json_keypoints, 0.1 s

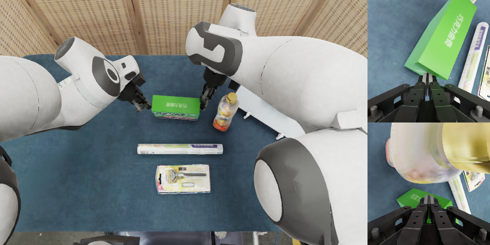R 522 -51 124, -39 21 -90, -83 35 44, 1. L 508 143 124, 4 -47 -88, -87 -45 20, 1. Camera 144 -4 855, 39 2 -92, 7 -100 1
{"right": {"points": [568.6, -75.4, 232.3, 530.8, -54.4, 119.9, 513.4, -47.0, 129.1]}, "left": {"points": [503.6, 199.0, 230.1, 499.0, 138.4, 126.1, 517.4, 147.7, 121.9]}}

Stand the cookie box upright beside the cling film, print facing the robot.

{"right": {"points": [579.6, -70.3, 234.3, 541.9, -48.3, 122.0, 525.3, -41.2, 130.8]}, "left": {"points": [509.4, 193.8, 230.8, 504.4, 133.1, 127.0, 522.0, 141.8, 122.9]}}
